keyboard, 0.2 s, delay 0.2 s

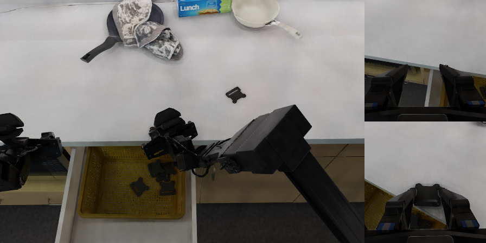R -82 828 456, -39 56 74, 88 -2 47, 44. L -378 732 379, -13 62 78, 98 0 17, 59. Camera 845, -2 87 50, 100 2 0

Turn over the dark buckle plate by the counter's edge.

R> r2 x12
